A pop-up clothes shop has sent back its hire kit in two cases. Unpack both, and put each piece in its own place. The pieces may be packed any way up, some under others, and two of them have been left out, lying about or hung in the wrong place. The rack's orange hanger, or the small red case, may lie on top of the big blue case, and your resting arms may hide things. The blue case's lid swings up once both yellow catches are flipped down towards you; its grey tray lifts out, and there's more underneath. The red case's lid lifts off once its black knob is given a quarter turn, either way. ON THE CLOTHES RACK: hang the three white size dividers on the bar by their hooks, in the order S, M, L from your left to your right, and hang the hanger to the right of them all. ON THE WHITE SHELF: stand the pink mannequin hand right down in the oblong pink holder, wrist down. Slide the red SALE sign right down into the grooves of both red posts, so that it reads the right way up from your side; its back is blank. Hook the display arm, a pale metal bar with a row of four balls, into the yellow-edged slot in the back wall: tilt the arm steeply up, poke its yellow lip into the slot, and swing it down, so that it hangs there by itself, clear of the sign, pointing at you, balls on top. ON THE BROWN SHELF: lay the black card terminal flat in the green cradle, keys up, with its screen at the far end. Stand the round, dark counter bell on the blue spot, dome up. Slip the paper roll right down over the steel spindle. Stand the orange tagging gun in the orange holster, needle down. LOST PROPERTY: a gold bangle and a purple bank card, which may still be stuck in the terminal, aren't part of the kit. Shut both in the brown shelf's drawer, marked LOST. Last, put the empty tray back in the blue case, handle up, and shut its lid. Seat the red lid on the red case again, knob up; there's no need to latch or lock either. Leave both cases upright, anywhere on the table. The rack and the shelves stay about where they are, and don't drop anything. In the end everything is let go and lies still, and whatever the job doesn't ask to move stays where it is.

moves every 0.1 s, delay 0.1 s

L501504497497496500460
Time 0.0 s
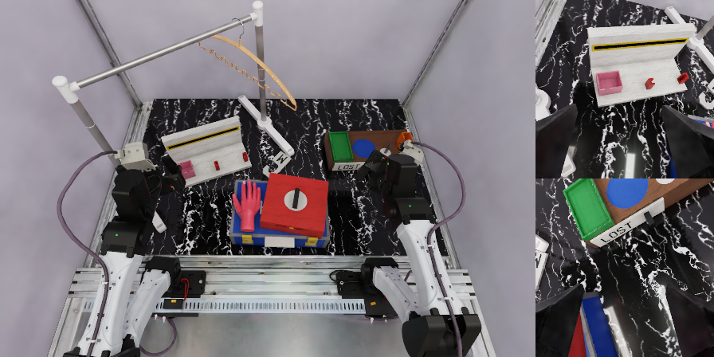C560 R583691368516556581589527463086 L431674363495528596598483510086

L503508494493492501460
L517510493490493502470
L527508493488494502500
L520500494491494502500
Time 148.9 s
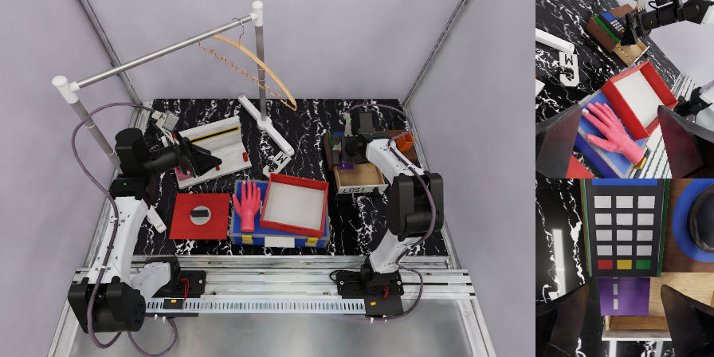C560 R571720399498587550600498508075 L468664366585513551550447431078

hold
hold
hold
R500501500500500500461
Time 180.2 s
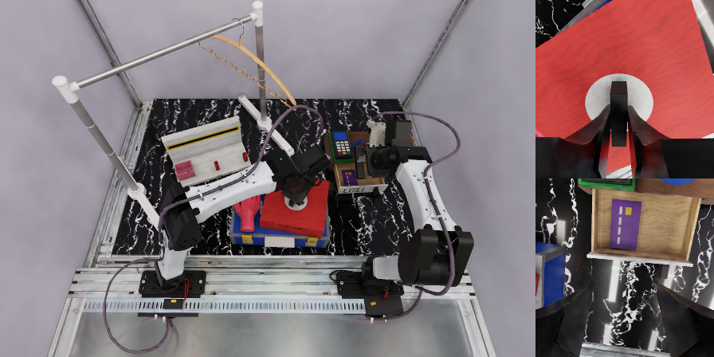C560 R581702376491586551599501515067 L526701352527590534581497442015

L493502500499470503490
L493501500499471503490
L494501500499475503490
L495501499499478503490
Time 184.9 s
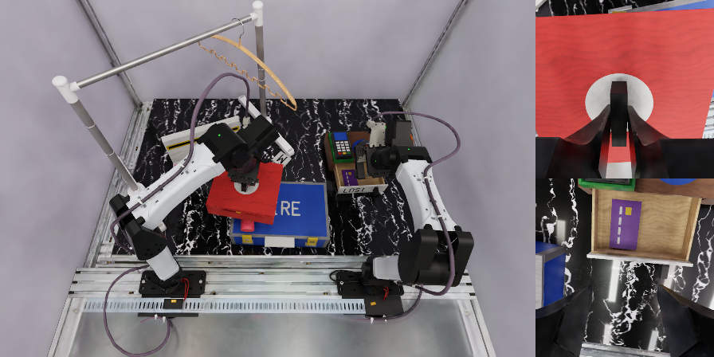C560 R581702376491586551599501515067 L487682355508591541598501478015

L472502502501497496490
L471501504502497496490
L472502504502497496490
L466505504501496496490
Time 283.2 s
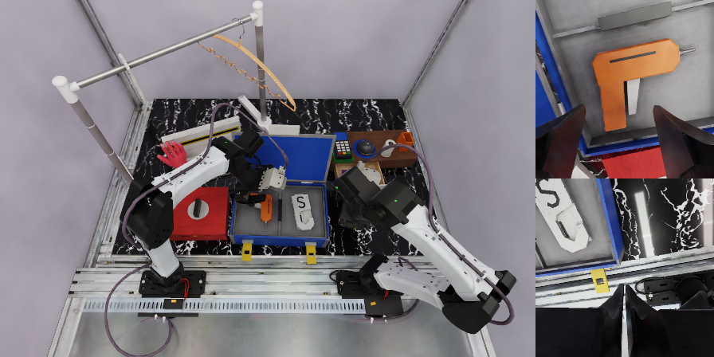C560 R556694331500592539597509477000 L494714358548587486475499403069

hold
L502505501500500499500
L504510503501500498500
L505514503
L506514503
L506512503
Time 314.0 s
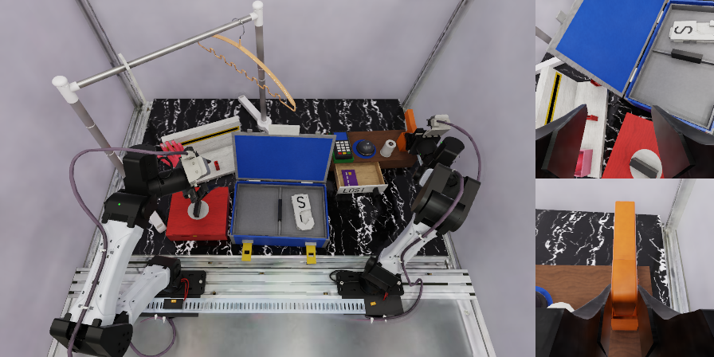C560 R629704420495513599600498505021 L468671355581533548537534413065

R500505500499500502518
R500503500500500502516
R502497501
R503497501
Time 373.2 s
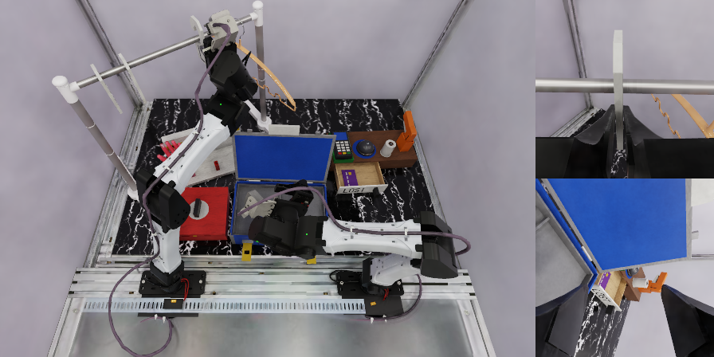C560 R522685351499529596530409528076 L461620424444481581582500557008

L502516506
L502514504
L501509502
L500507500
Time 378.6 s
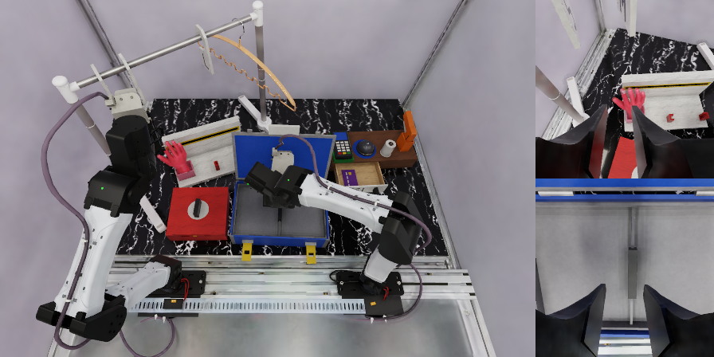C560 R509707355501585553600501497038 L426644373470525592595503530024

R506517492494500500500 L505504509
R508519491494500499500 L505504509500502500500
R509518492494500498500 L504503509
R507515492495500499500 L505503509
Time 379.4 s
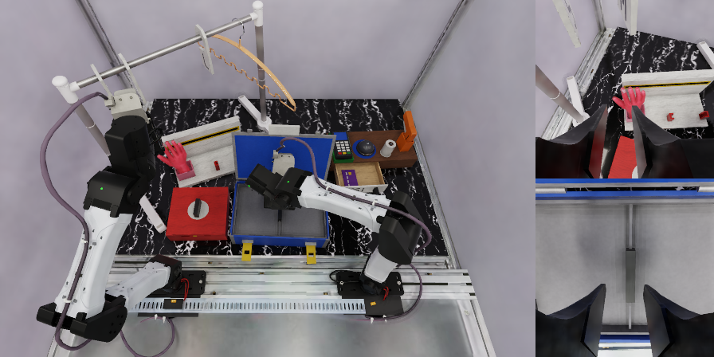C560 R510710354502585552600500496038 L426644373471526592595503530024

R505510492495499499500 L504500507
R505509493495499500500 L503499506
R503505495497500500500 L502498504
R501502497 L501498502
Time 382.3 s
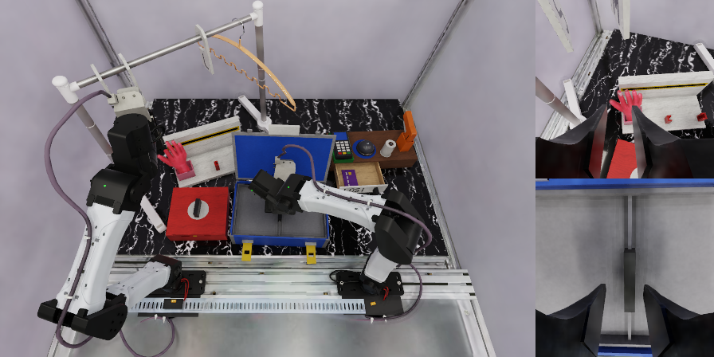C560 R511718354500587550600503496038 L427644375472525593596503528024

R503518501498499497500
R504518500498499496500
R503516501498499496500
R503515501498499497500
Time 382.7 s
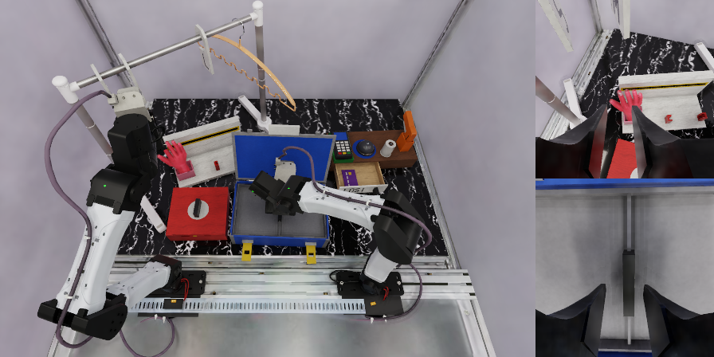C560 R511719354500586550600503496038 L427645375472525593596503528024

R503514501498499497500
R503514500498499496500
R503513500498499496500
R502513500498499497500
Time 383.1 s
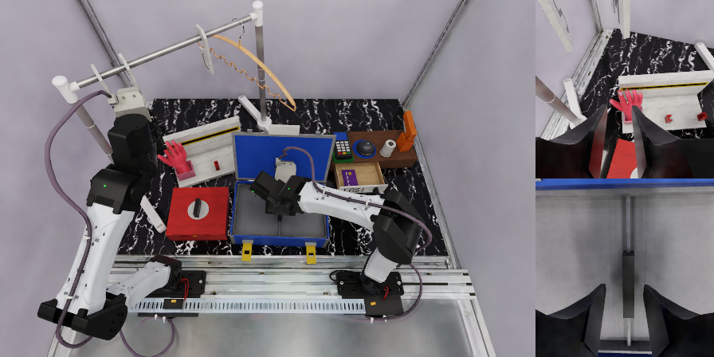C560 R511719354500587550600503495038 L427645375472525593596503528024

R502512500498499497500
R502509500498499497500
R501504500
hold
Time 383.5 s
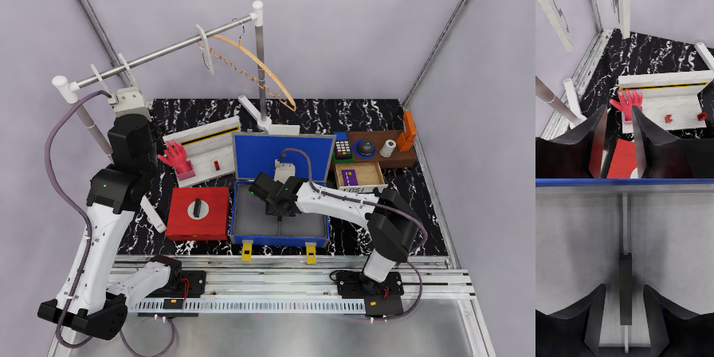C560 R512723354502587549600500496038 L427645375472525593596503528024

hold
hold
R499498500
hold
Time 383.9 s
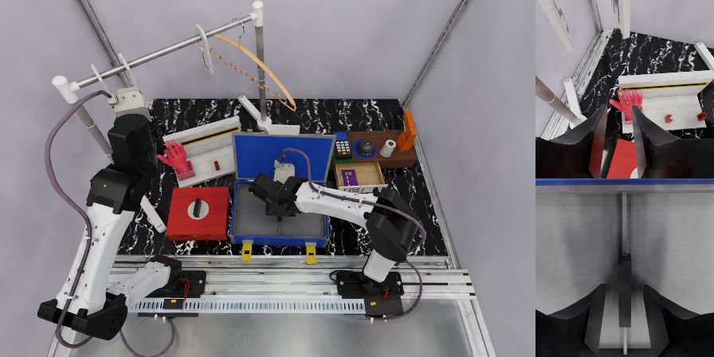C560 R512723354502588548600499496038 L427645375472525593596503528024

hold
hold
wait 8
R500499500501500501461
R500500500501500501461
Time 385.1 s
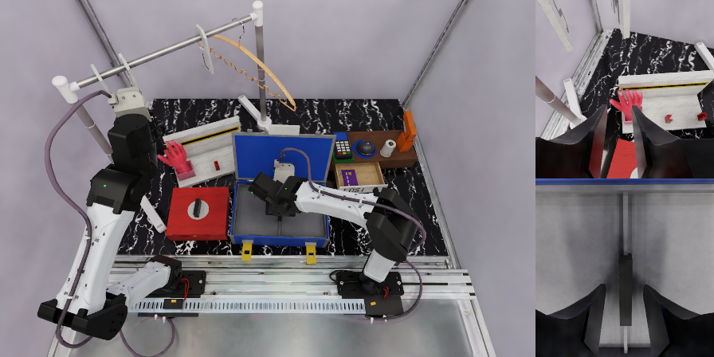C560 R512723354502588548600500496024 L427645375472525593596503528024

R500500500501500501476
R499500500501500501487
R499500500501500501487
R499500500501500501487
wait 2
R502500499500500500490
R504501498499500499490
R507493496498500497490
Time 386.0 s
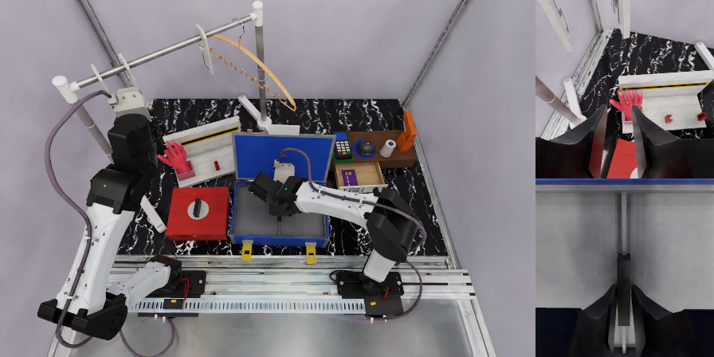C560 R512723354502587548600499497013 L427645375472525593596503528024

R509485494498500496490
R509472494498500496490
R507459496498500497490
R501455500500500501490
R497457502502500503490
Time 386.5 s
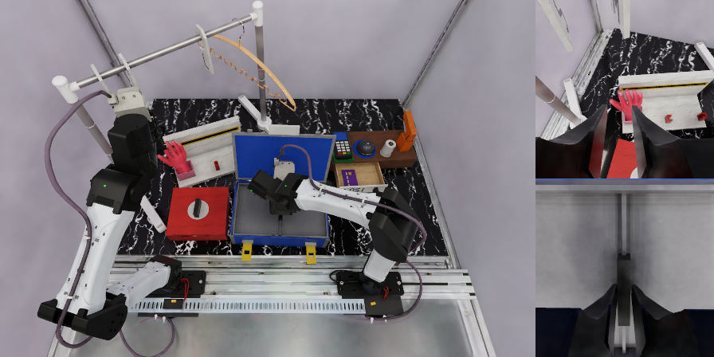C560 R512717353504588547600497497013 L427645375472525593596503528024

R499469501502500503490
R500479501
R501484501
R500485501
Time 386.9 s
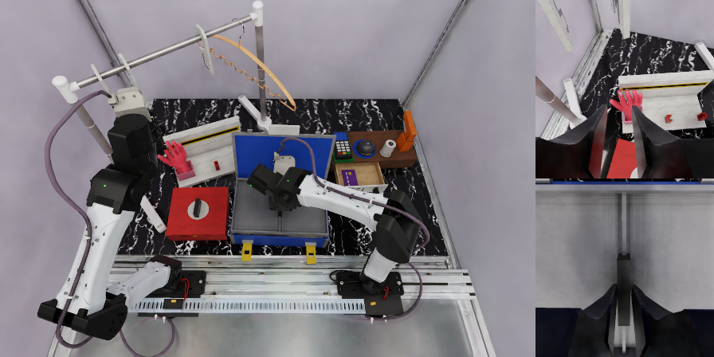C560 R512713353503588547600498497013 L427645375472525593596503528024

R499484502
R499484502
R499486502
R499489502
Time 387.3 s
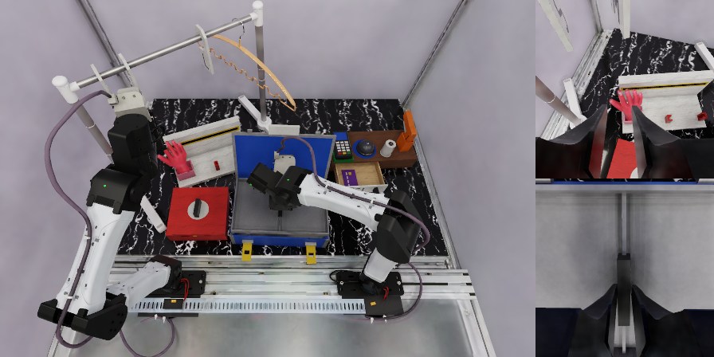C560 R512710353502588548600499497013 L427645375472525593596503528024

R500495501
hold
R501502501
R501502501
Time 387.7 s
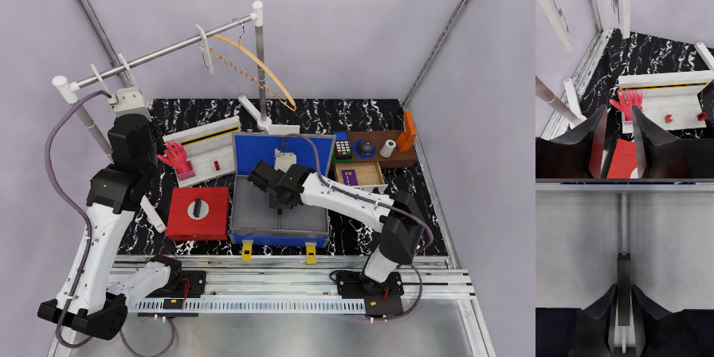C560 R512709354501587549600500497013 L427645375472525593596503528024

R500502501
R500502500
hold
R500502500
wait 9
R507501499499498500490
R514500497498496500490
R529498495496495500490
R540494492495494500490
R538491492495494501490
R539492490495493501490
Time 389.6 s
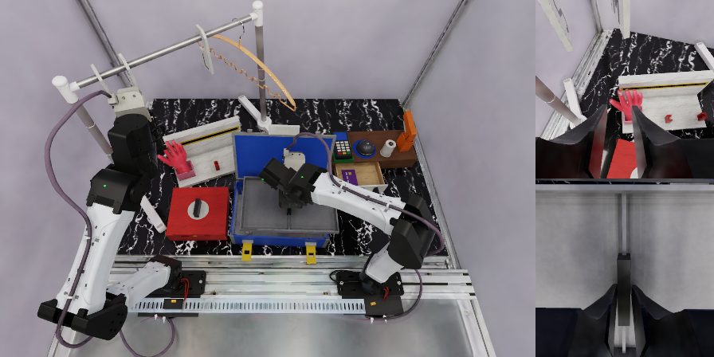C560 R522707354501588547600500498013 L427645375472525593596503528024

R540496488494492501490
R545499485492492500490
R532500488493493500490
R531498487493492500490
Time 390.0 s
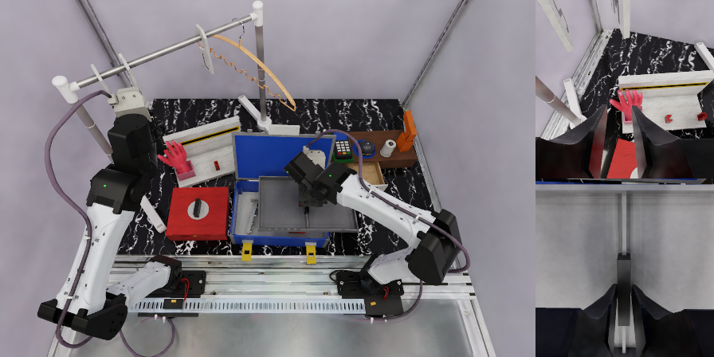C560 R535705353498590544600501501013 L427645375472525593596503528024

R532500487493491500490
R541501484492491500490
R532501486493493500490
R530499486493492501490
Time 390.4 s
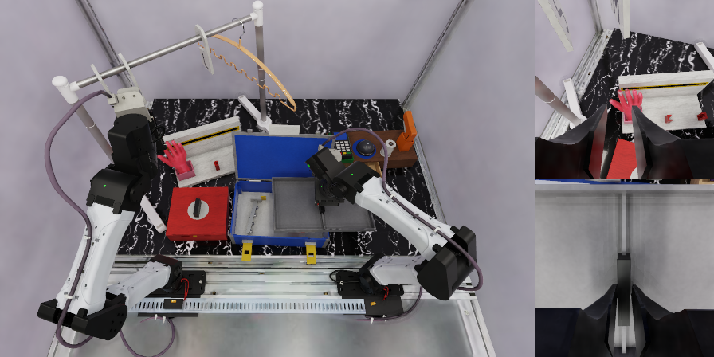C560 R547703352497591542600502503013 L427645375472525593596503528024

R530501486492491501490
R537501485491490502490
R544499486492491502490
R541498485493489503490
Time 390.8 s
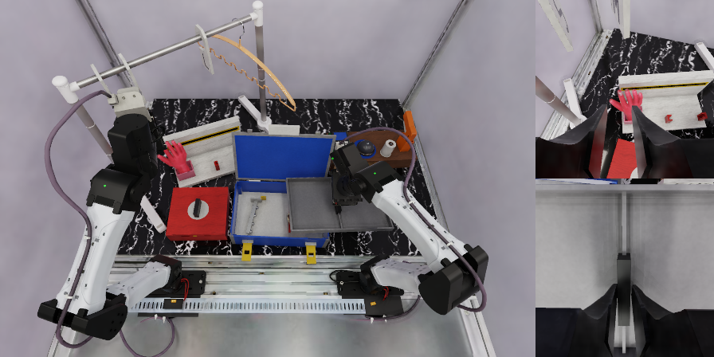C560 R559701350496592538600503505013 L427645375472525593596503528024

R537499485493488503490
R535501488494488503490
R535501491495488503490
R535500495497489504490
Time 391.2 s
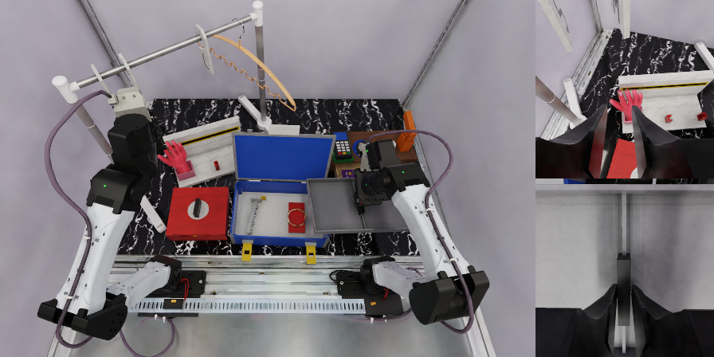C560 R574700349496593535600502506013 L427645375472525593596503528024

R520499496499489504490
R518503500502491504490
R519507504505492503490
R528511507507495503490
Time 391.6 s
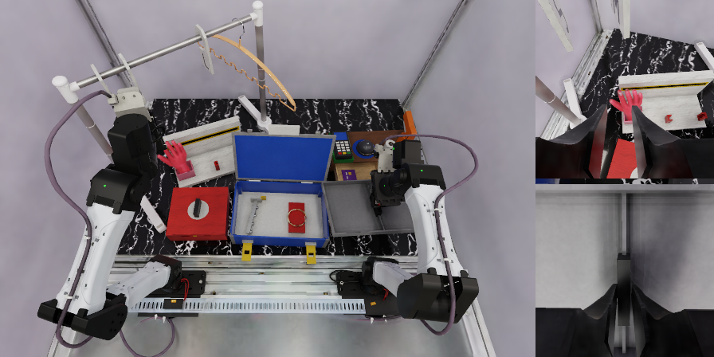C560 R584700348495594535600502509013 L427645375472525593596503528024

R523511507507497502490
R515519506508496501490
R509528505510497501490
R510535502511499501490
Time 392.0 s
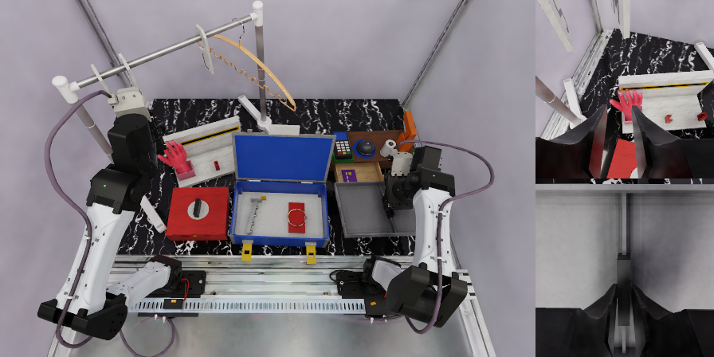C560 R594706347499592539600499506013 L427645375472525593596503528024

R508539500511501501490
R503538503512500500490
R497534506512499501490
R495531507511498501490
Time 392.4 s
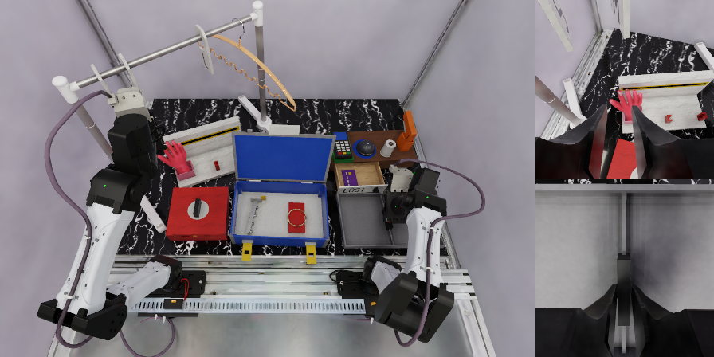C560 R596720343503590542600497501013 L427645375472525593596503528024

R496527509510498502490
R496519510509498502490
R495517510507498503490
R495514510507498503490
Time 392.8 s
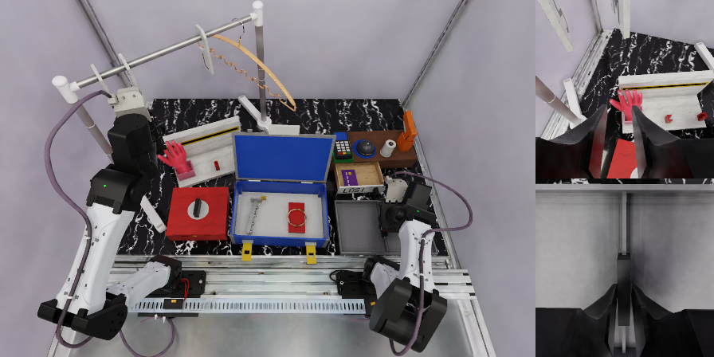C560 R597728342504589545600495500013 L427645375472525593596503528024

R495514509506497503490
R494511508505497504490
R493508507504497504490
R493507506504497504490
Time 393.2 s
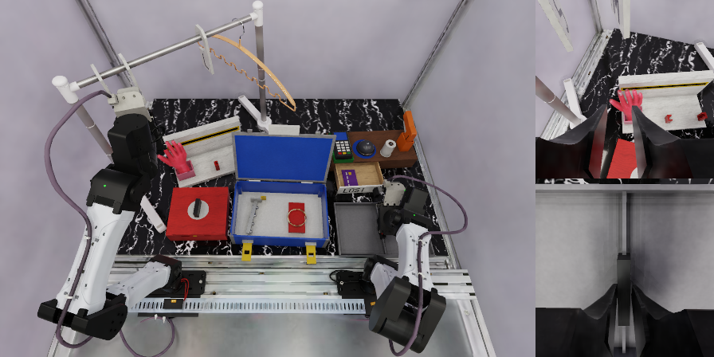C560 R597732342505588547600495499013 L427645375472525593596503528024

R492509504503497505490
R490511502501497505490
R490510502501497505490
R491509503502497505490
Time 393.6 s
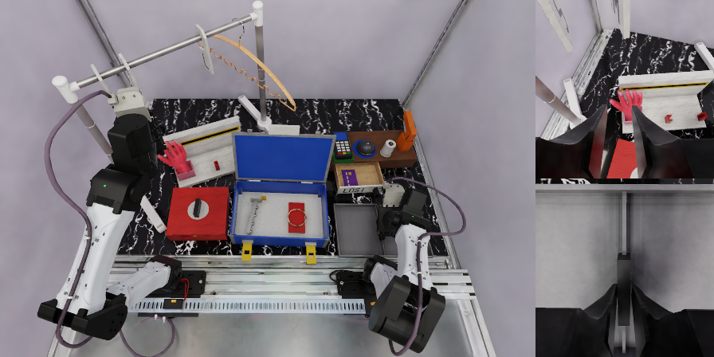C560 R596734341505589546600495499013 L427645375472525593596503528024

R492507503502498505490
R492506503501498505490
R492505502501497505490
R492505502501497505490
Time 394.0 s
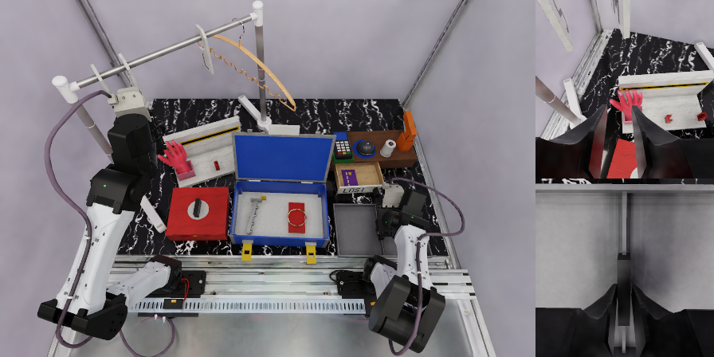C560 R596734341504588547600496499013 L427645375472525593596503528024

R492505502501498505490
R493505502501498504490
R495503502501498503490
R497501502
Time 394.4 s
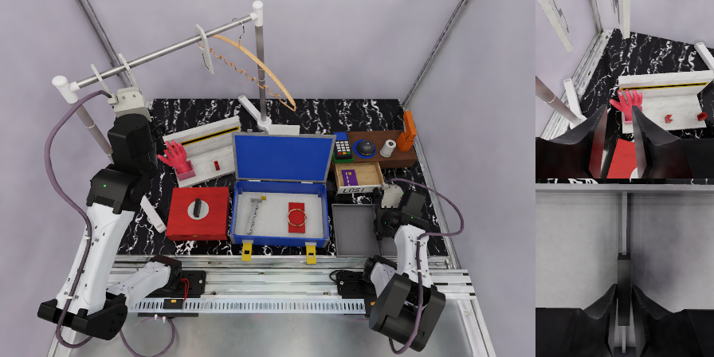C560 R595735342501588547600499501013 L427645375472525593596503528024

R498500501
hold
hold
hold
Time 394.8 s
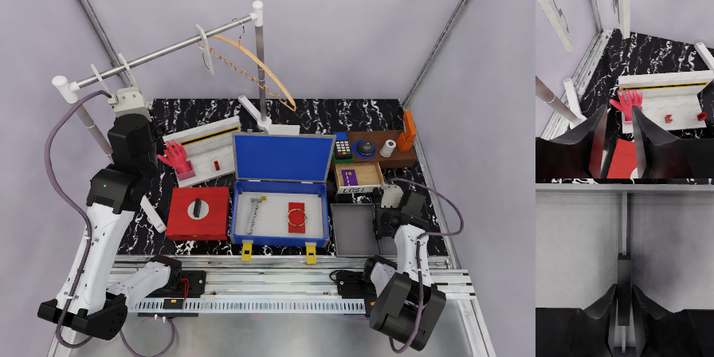C560 R594735342500588548600499501013 L427645375472525593596503528024

hold
R499500499499500500518
R499500499499500500518
R499500499499500500517
hold
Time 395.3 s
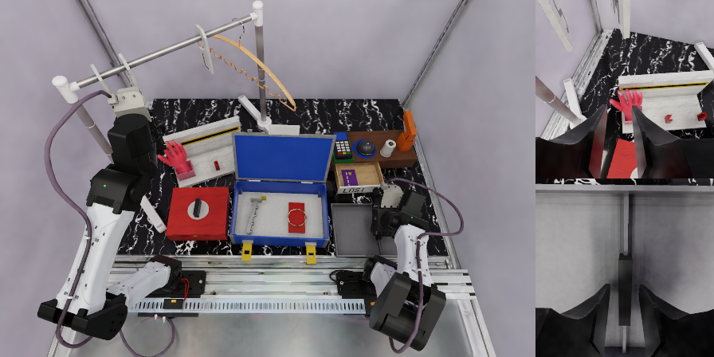C560 R594735342499588548600500502030 L427645375472525593596503528024

hold
R501500498
R501500498
R501501497
R500502495497501500500
R499498492496501501500
R498493490496500501500
R498487490497500501500
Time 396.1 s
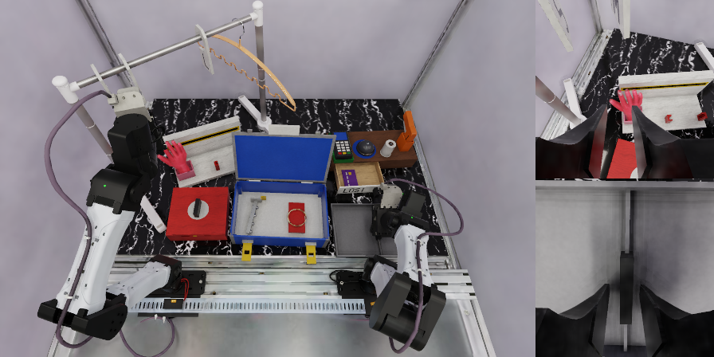C560 R593736340498589546600501502030 L427645375472525593596503528024

R500480494
R501476496
R501476495499500499500
R499476495
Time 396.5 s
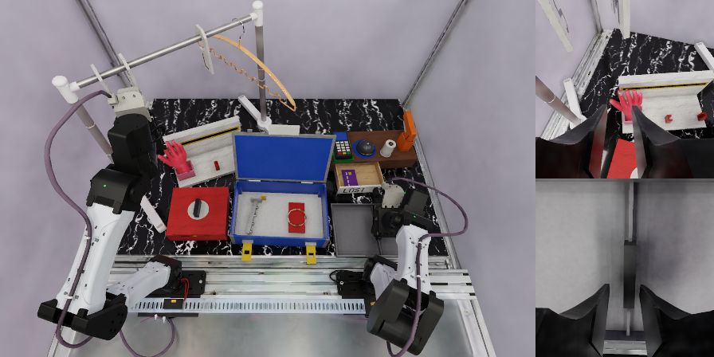C560 R593730339498589545600501501030 L427645375472525593596503528024

R497476495
R488477498497496498500
R479479501497493497500
R468481505496488496500
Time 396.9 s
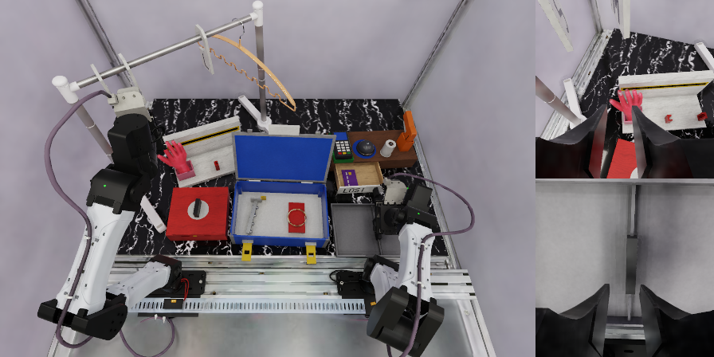C560 R590724340497590544600500507030 L427645375472525593596503528024

R464482506496487496500
R473486505496491497500
R473487506496491497500
R471487506496490497500
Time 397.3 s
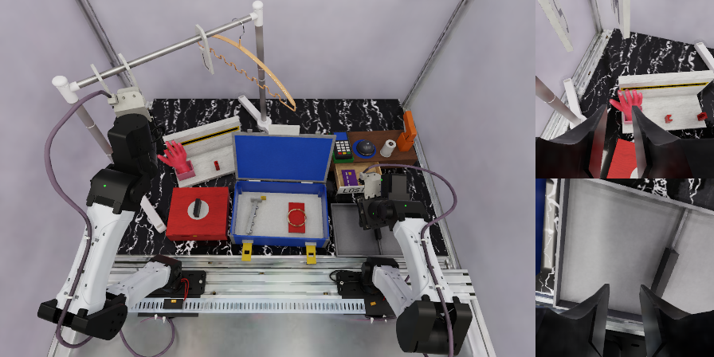C560 R578720342491591540597499526030 L427645375472525593596503528024

R473487507497490497500
R468485508497488497500
R469485508497488497500
R472487507497489497500
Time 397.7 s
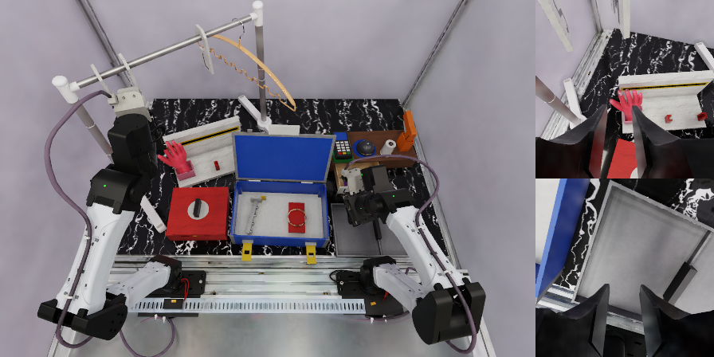C560 R567716344487593534590497543030 L427645375472525593596503528024

R468488506497487497500
R467490505496487496500
R470491505497489496500
R466493504497488497500
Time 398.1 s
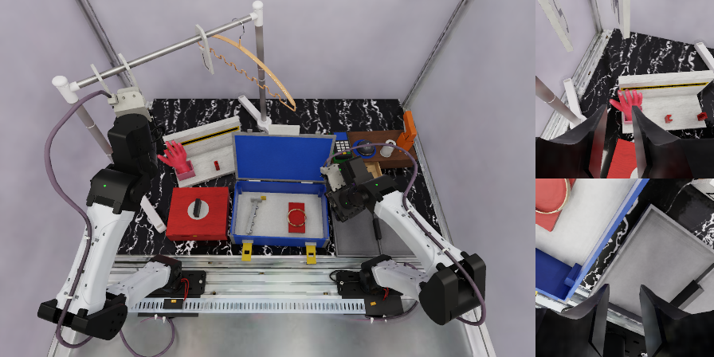C560 R557714345483595528582498557030 L427645375472525593596503528024

R466495502497488496500
R468496502497489496500
R464499501497487496500
R464501500497488496500
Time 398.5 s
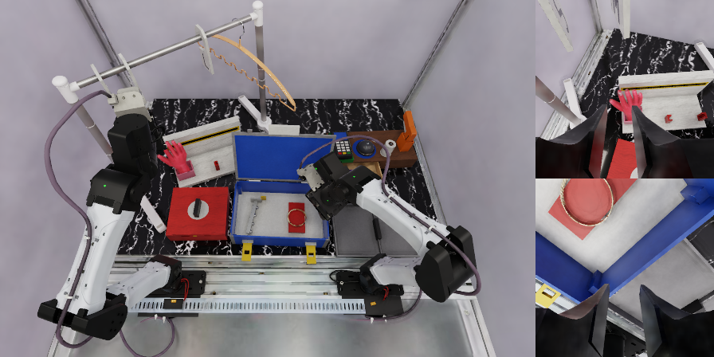C560 R544714345482596520571498571030 L427645375472525593596503528024

R466501499497488496500
R463503499497488496500
R465504499497489497500
R466505499498489497500
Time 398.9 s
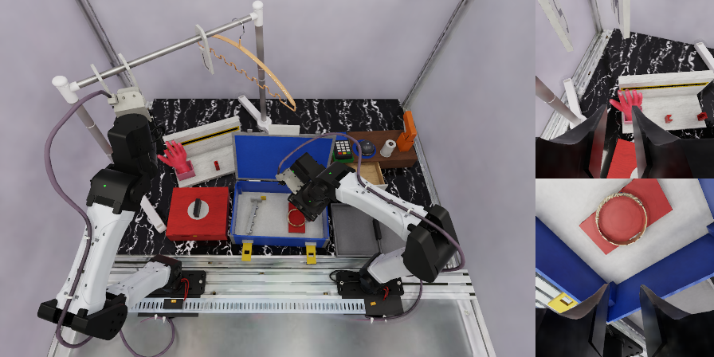C560 R532716344483598513559499581030 L427645375472525593596503528024

R477503499499493498500
R483505500500495498500
R486506503501496499500
R485508504501496500500
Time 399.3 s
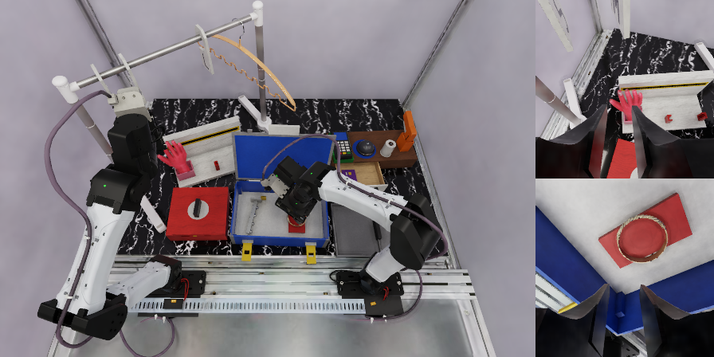C560 R526719343485598510553500585030 L427645375472525593596503528024

R485508504501496500500
R487505505502497501500
R489502505502498501500
R492502504
